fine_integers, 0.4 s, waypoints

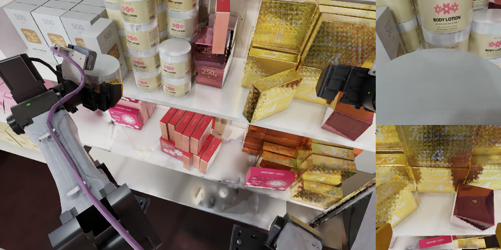R 275 -269 204, 85 -2 -53, -2 -100 1, 93. L 220 286 136, 95 -15 -26, -18 -98 -9, 90. Camera -140 -46 498, 59 18 -78, 29 -96 0
27475,-26947,20371,27320,-182,15133,9300,21974,28571,13568,24398,-3114,18887,8977

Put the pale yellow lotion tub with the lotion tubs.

27472,-26947,20375,27308,-176,15150,9300,23347,24288,20067,25376,-302,18339,7038
